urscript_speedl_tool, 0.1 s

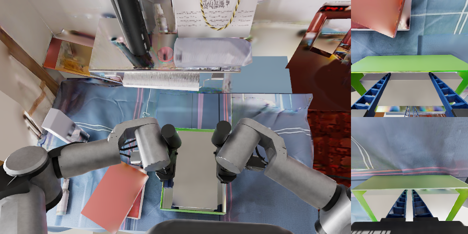R 74 870 183, -9 100 1, -8 1 -100, 11. L -79 872 192, 8 100 -1, 8 0 100, 101. Camera 935, -8 92 39, 100 8 0

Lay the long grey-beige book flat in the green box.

speedl(in_tool([0.013, 0.004, 0.093, 0.00, 0.00, 0.00]), a=5) # right
rq_move(227) # right
speedl(in_tool([0.005, -0.005, 0.098, 0.00, -0.04, -0.02]), a=5) # left
rq_move(0) # left
